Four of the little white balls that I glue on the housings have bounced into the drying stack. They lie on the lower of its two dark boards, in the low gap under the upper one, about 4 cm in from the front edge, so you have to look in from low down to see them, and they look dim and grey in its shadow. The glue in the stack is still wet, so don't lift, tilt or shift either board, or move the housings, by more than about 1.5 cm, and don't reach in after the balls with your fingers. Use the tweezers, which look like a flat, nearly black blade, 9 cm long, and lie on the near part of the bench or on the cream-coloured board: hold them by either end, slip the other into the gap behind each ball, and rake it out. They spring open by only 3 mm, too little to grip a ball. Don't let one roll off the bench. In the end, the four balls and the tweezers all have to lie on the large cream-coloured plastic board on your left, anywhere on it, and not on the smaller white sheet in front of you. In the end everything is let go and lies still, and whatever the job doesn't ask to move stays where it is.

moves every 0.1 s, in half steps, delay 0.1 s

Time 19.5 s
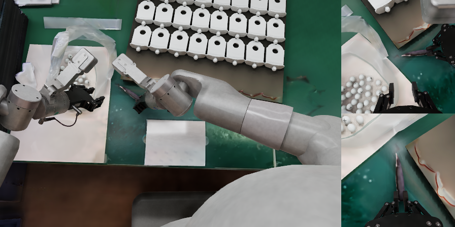C572 R474722331463588529563500578009e569644281 L446706330538582544576499435033e401639225

hold
R518496497
R536490496
R554490495500504498492
R558494495
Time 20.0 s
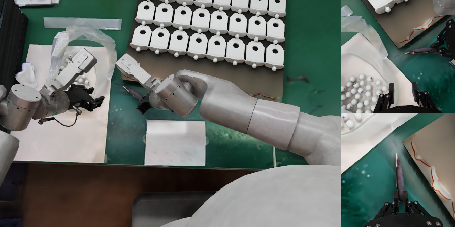C572 R476721331463588529562500578009e573644281 L446706330538582544576499435033e401639225

R536498494
R532502498
R532500496
R536502496498502498492
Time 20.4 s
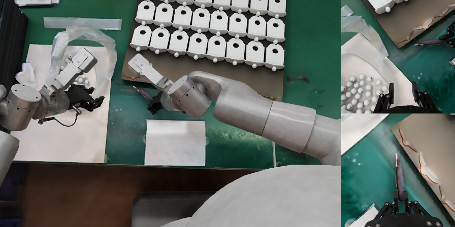C572 R485720330464588530564500577009e581645280 L446706330538582544576499435033e401639225

R526502497
R520502497e518490505
R518502497e518488505
R518498503
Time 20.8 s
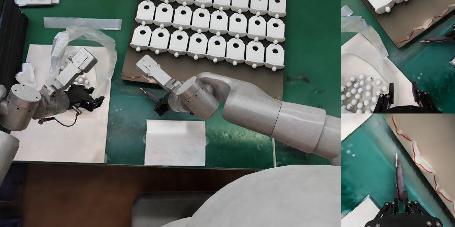C572 R490721329465589529564500576009e585644279 L446706330538582544576499435033e401639225

R516498501
R516500499500502500492
R514502499
R510502497
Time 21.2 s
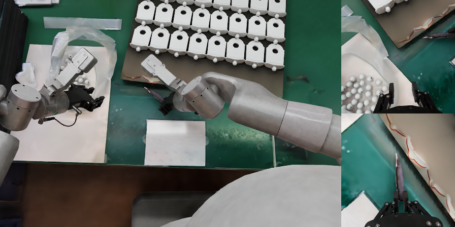C572 R493720330465589530565500576009e588643280 L446706330538582544576499435033e401639225

R506500498
hold
hold
hold
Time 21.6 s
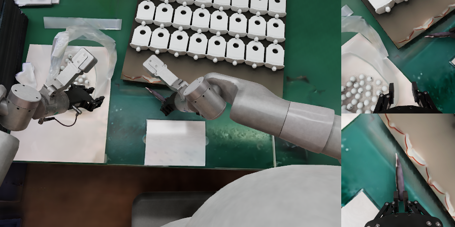C572 R494720329465589530565500576009e588643279 L446706330538582544576499435033e401639225

R496500502500508500492 L498500500500504502500
R490502505500516500492 L498500500500506502500
R476502503498524502492 L498498502500510502500
R470504506498530502492 L498500502498512500500
R466504504500532502492 L496498504498514502500
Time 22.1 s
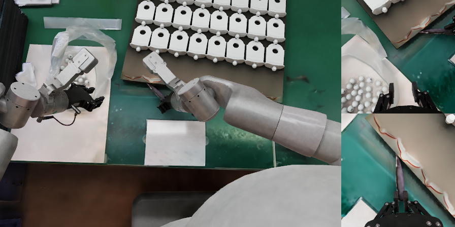C572 R493720331469589534573499568009e585646278 L446705330539582542573500432033e401638226

R466504502500532502492 L496498504500516502500
R466504502498530502492 L496498504500518502500
R468504504498530502492 L494500504498518502500
R470502510498522502492 L494498506498518502500
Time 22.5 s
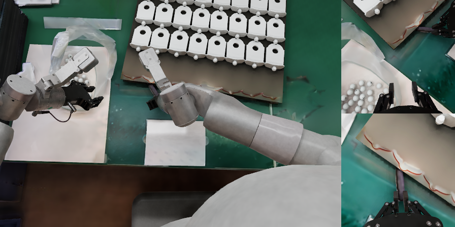C572 R487721334479588542588499547009e574652274 L446705330544583536564499423033e400636231

R473504514498512500492 L496498506500518502500
R479502527500506500492 L498498504500518502500
R482500533 L498498504498518502500
R479498525500500500492 L498498506498518502500
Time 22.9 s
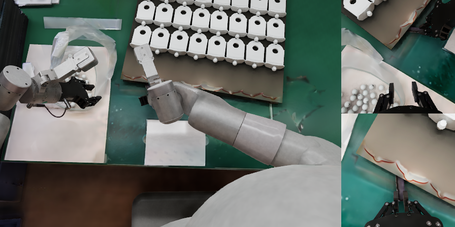C572 R482722337482589542592500539009e566651274 L445705331547583529553499415033e400635235

R473498514498498498492e465474518 L498498506500516502500
R468498504498488498492e477474519 L498498504500518502500
R474494507502480500492 L498500504500518502500
R476498503504472500492 L498498506500518502500
